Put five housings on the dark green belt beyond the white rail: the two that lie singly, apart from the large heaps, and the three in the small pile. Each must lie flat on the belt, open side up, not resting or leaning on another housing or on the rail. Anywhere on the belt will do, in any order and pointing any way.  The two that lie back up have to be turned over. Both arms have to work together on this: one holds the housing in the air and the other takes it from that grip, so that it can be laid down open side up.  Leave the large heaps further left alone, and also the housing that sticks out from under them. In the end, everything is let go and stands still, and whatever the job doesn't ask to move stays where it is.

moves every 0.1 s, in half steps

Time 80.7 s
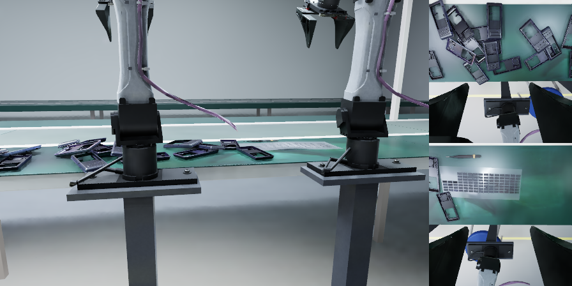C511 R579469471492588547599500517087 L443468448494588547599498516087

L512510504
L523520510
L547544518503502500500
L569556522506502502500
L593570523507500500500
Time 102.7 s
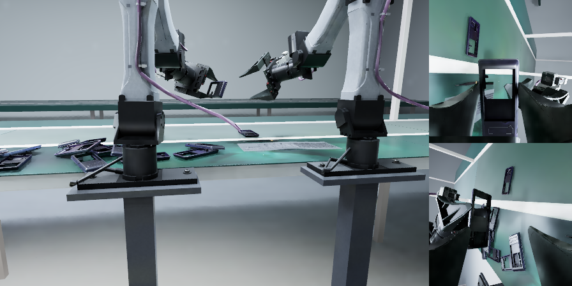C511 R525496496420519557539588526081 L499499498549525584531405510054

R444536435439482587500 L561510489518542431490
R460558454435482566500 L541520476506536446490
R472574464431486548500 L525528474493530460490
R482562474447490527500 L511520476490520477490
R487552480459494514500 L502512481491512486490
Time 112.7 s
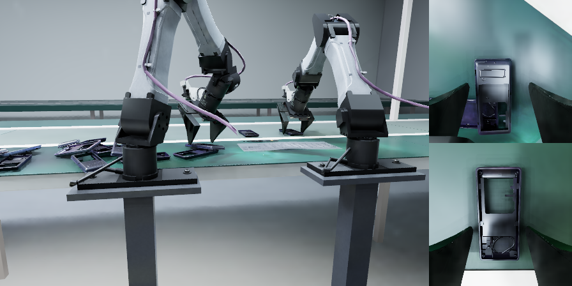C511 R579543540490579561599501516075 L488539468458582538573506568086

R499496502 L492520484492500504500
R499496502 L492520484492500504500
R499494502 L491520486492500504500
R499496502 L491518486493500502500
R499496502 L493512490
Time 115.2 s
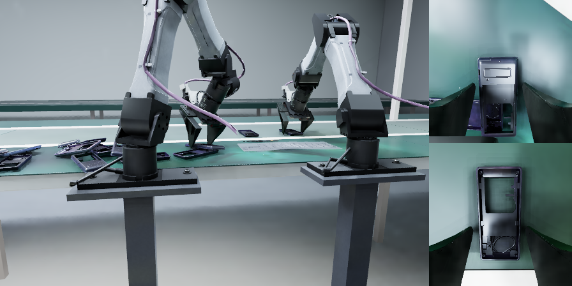C511 R579543540490579561599500516075 L487542466457583535573509568061

L500500500500500500460
R500496503 L499500502502500501460
R500496503 L499500502502500501460
R500496503 L499500502500500500460
R500482503 L505472514506500499490
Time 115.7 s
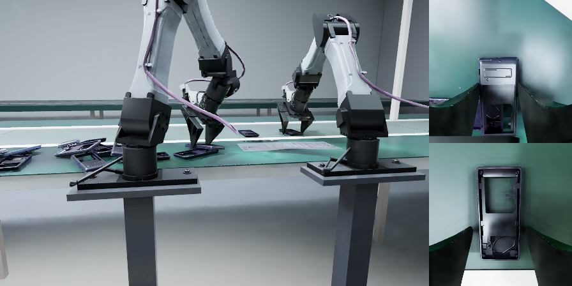C511 R579543539490579561599501516075 L487542466457583535573509568054

R500464503 L512444524511500496490
R494428498501500506507 L512422524514500491490
R488394499503500510507 L511400526518502486490
R459378474505500524500 L513388525525508471490
R429378451506500538500 L518386529531512456490
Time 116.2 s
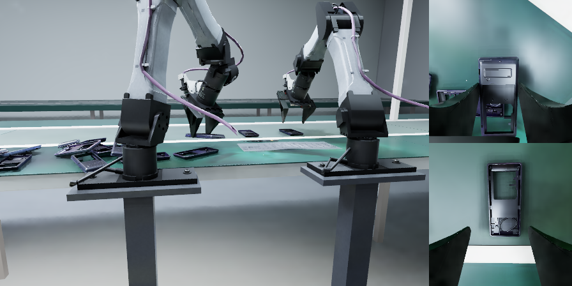C511 R577528535487579560599506514081 L488531467463584540574501567054

R402406418498498559500 L520396533533518440490
R379448388486496575500 L523418523531524433490
R370482373476494587500 L533432525530530427490
R366488372474492596500 L548436529533534424490
R364478371474492601500 L558436536535538421490
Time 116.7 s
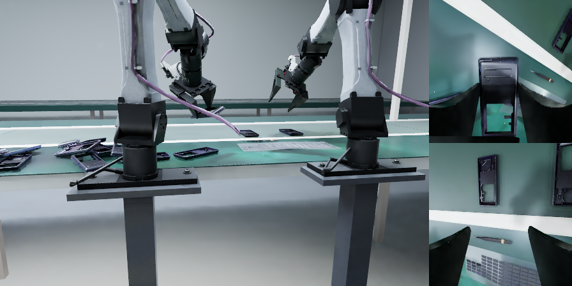C511 R557513516453565560586548514081 L490517478503576565569451554054

R362466367472490602500 L564436539536538420490
R361462366470488603500 L566438538537540418490
R359464365464488603500 L571440539536540417490
R367476378458486601500 L569456535532540416490
R376488393449486597500 L565472530524540415490
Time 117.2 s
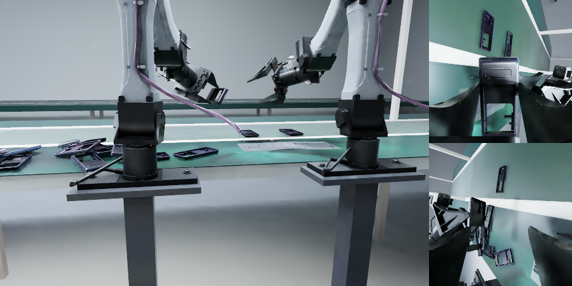C511 R530500497420520556540588525081 L499504493546533583540410514054

R408508422443486582500 L555480514515540421490
R435530450438488568500 L545484504511538426490
R464550475439492547500 L532490494504532442490
R477552485447494530500 L523498490493524457490
R489542492462498516500 L511496488489518474490
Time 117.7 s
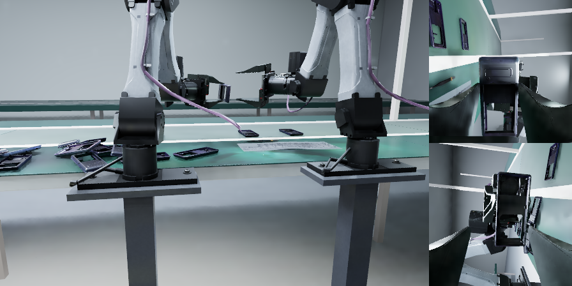C511 R518497489412497548502599510081 L506502497565501576505400497054

R495538494474498508500 L506488492494512485490
R498542496480500503500 L502486494499508492490
R500544497483500499500 L501488496501506496490
R500546497484500498500 L500490497501506496490
R500546497487500497500 L500492497500506497490
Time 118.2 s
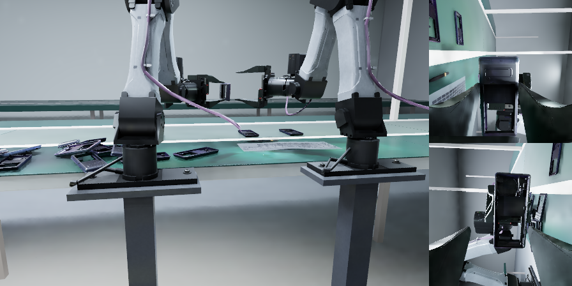C511 R518498489412497548499600503081 L506502496567500574501400499054

R498538496490500497500 L500492500
R498518499 L500492500
R498504499 L500492503
R499502502 L499494504
L499494504
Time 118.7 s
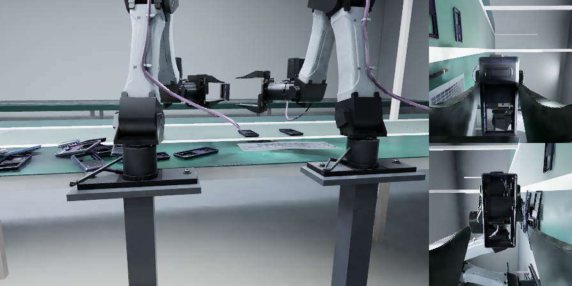C511 R518501488412500548500600500081 L506501496569500573500400500054

L499494504
L499496504
L500496503
hold
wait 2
R487500497500500503500
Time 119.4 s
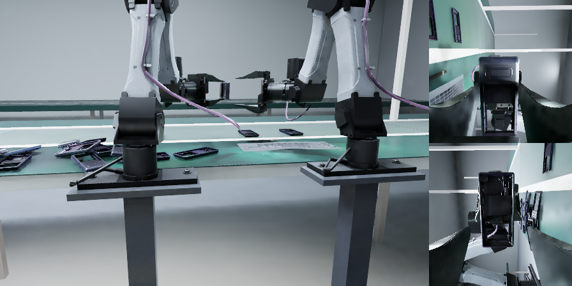C511 R518502488412500548500600500081 L506501496569499573500400499054

R474498495
R464496495499500504500
R462492496498502506500
R472492501498504506500
R478490503498504506500
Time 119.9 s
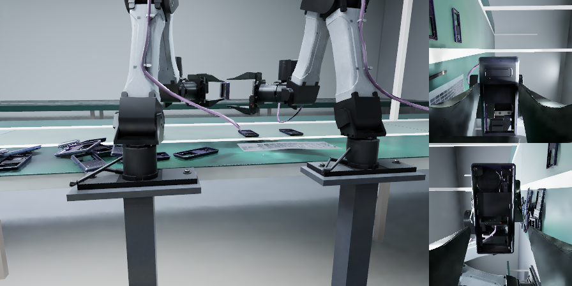C511 R510503486411499547499600500081 L506501496569499573500400499054

R487488507499504504500
R490488507
R494488508
R497488508
R500488507
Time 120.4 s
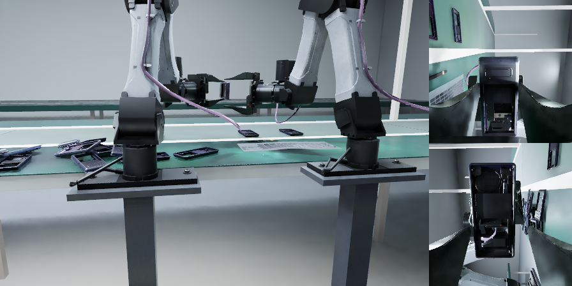C511 R509503486412499548498600499081 L506501496569499573500400499054

R500488507
R498488506
R498490506
R499490504
R500492503
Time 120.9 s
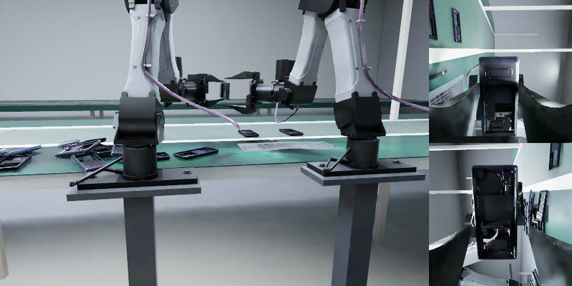C511 R509502486412498548497600499081 L506501496569499573500400499054

R499494502
R500496500
hold
hold
hold
hold
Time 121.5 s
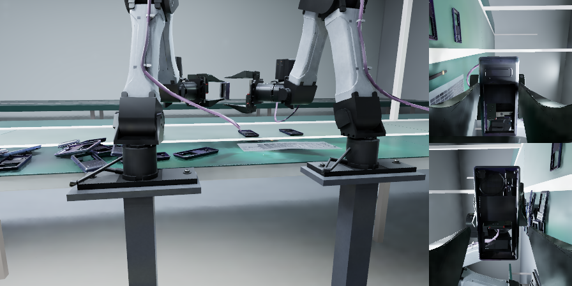C511 R509501487412498548497600499081 L506501496569499573500400499054

R500500500500500500460
R500500500500500500460
R500500500500500500460
R500500500500500500460
R500500500500500500460
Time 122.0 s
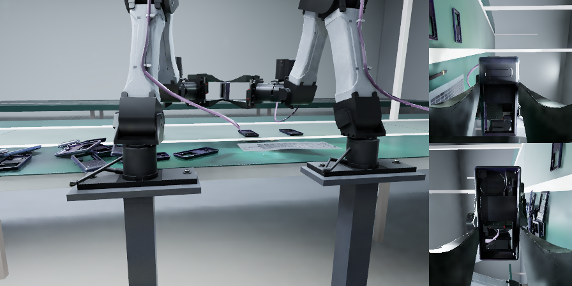C511 R509501487412497548497600500054 L506501496569499573500400499054

R500500500500500500460
L500500500503500500533
L497500500503500500533
R514500501 L484500498500500500527
R529500505 L472504497
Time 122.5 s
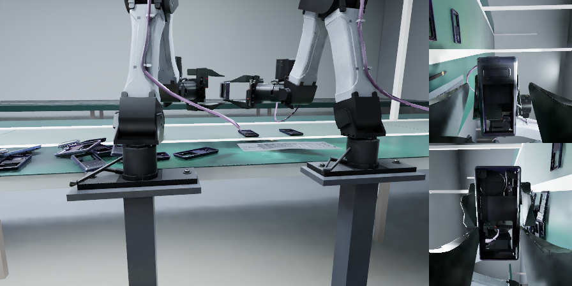C511 R509501487412497548497600500054 L505500496568499573500400498086

R559504512500500493490 L450512480501502508500
R585508517501500488490 L438520460503508515500
R595514530506498472490 L445534430512518534500
R592510538516494457490 L462544408517528551500
R581504549532488439490 L480546394529540567500
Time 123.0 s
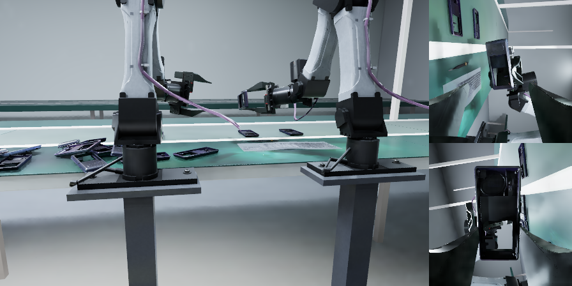C511 R526510495416520550513598484054 L494507489571512569515401502086

R574502559545484424490 L488544390539546578500
R567506571554482416490 L493544391550550583500
R567516584559482409490 L489544399560554586500
R573532599556486404490 L485544411564554587500
R581560602544490400490 L479544421567554587500
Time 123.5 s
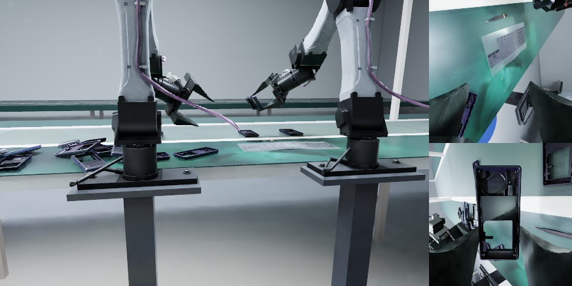C511 R538513509430553549561579503054 L492518466576542549556419481086

R585574600534494400490 L477544432564552587500
R588572600529496399490 L475550431558552589500
R580574593526496399490 L479560426549550590500
R574576587522498401490 L475570421542548590500
R567582571516500414490 L475566433533542583500
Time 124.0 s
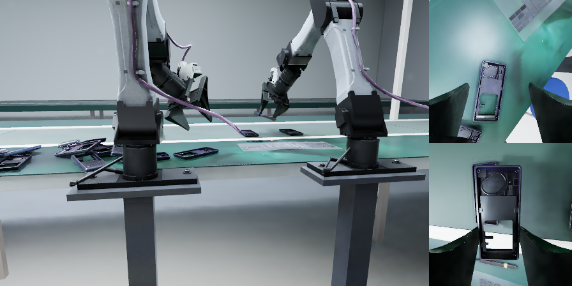C511 R550527528468575558594529514054 L490524452562565544574469441086

R562586557509502426490 L474558448527536576500
R548574539506502446490 L474546465518524559500
R534558528507502465490 L476538469512516544500
R519536517505500481490 L480532477504508528500
R511528508501500488490 L487528477498504516500
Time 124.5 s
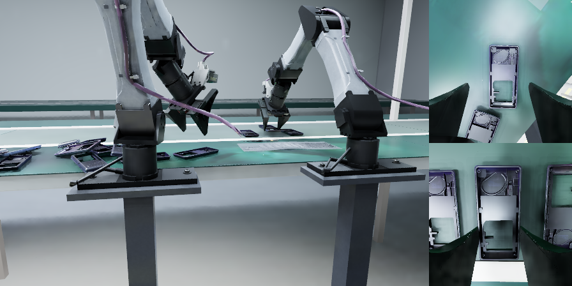C511 R557539535489578561599503515054 L487528449546576546570500429086

R506526502498498493490 L491526478494502508500
R503524500 L497524478494502505500
R500518500 L500522477493502502500
R500512500 L501522476493504502500
R500510500 L500516480
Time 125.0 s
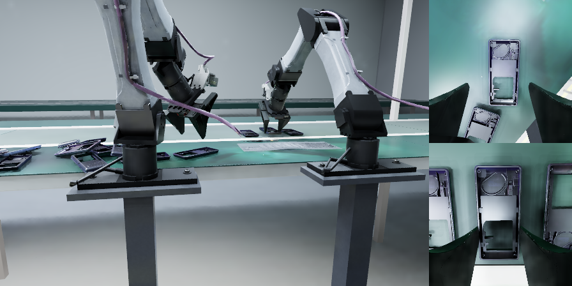C511 R557541535490579561599501515054 L486530447544578544570501428086

R500510500 L501508488
R500510500 L501504496
R500510500
R500508500
hold
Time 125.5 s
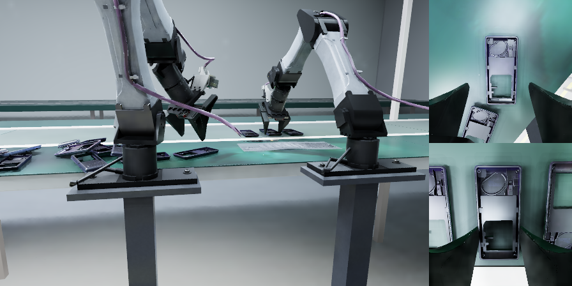C511 R557543535490579560599501515054 L486531446544579543569501428086

hold
hold
hold
R499498502500502500522 L504516501
R500496500500502500522 L504532501
R500498500500500500519 L506546499
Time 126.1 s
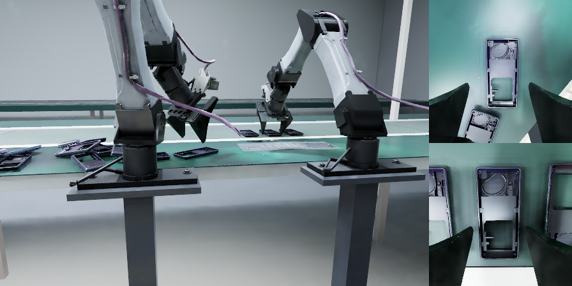C511 R557543535490579561599500516075 L487533446545577545569503427086

L504556495494502501500
L505550494493500500500
L502540494493500500500
L502528497
L502522497
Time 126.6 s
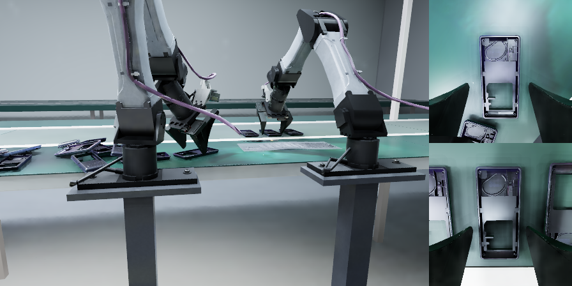C511 R557543535490579561599500516075 L487540446545578544568502427086

L502514497
L502510497
L503508500
L501508498
L500508500
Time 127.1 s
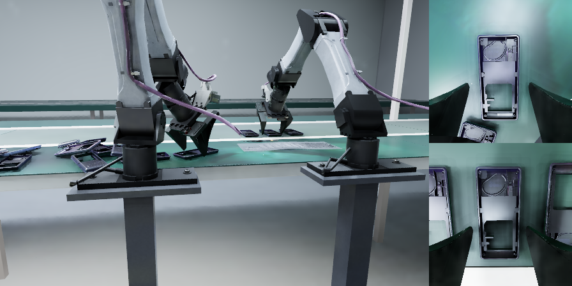C511 R557543535490579561599500516075 L487541446545578543568501427086

L500506500
hold
hold
hold
L502500501501498498460
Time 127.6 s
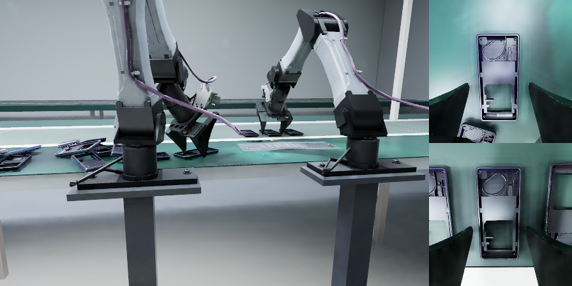C511 R557543535490579561599500516075 L487542446545579542568501427077

L502498501501500498460
L501500498500500500460
L500502497500500500460
L500502497500500500460
L500500497500500500460
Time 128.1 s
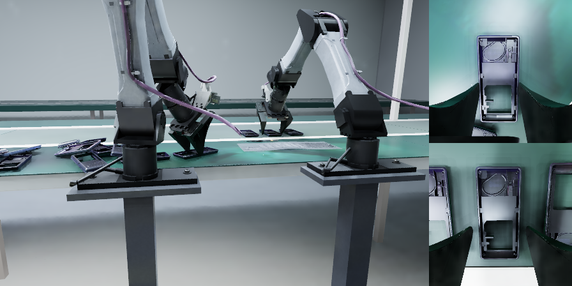C511 R557543535490579561599500516075 L487542446545578543568501427054

R500484500 L502470511506500499490
R500470500 L503440525511500498490
R501434496 L498414539511496498490
R502402494506500502500 L495392562514492498490
R507372465510500503500 L481408604511482498490
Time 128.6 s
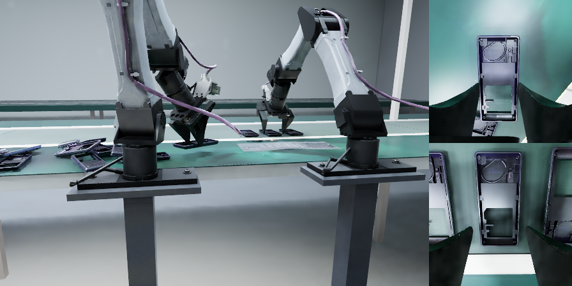C511 R558540531491583555599500516075 L487533448545579542569500428054

R509348442516500502500 L467434636508470499490
R513366420516500502500 L452474652503454500490
R517410405507500500500 L445498652499442502490
R514464415 L443498658500430503490
R511492433 L441490666503424502490
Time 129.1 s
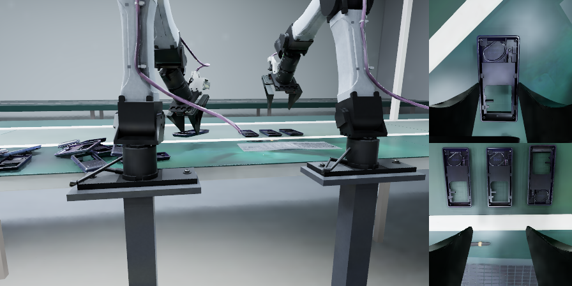C511 R560517518490578562599500516075 L481532476531580552587498450054

R508500453 L436486673504418501490
R507496465 L432486675506414502490
R505494474 L429490672506418502490
R503494480 L428494667505420504490
R505498481 L432506645505432504490
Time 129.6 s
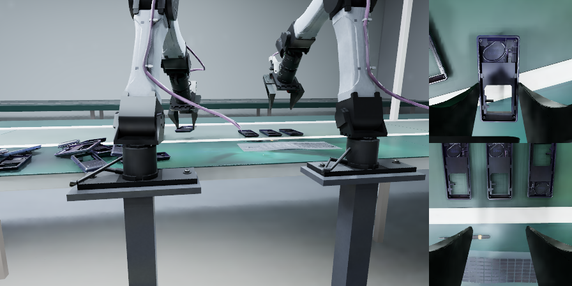C511 R560516515490579561599500516075 L474534509506580559600498493054

R503500482 L437516625506442505490
R503500482 L449522587505458504490
R503500482 L459524560505470504490
R503498487 L466518537505480504490
R502498491 L471512528506486505490
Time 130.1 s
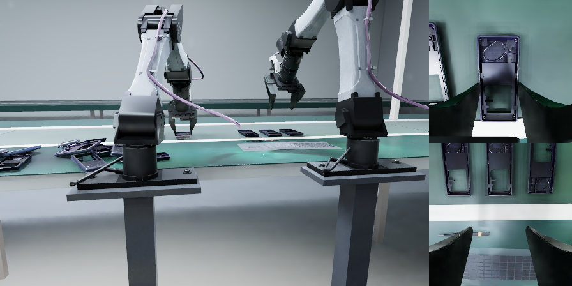C511 R561516513490579561599500516075 L470542521495581559599498512054

R501500496 L474502528506490505490
L473502525506492505490
L473500522505492506490
L473500519504492505490
L474498518504492505490
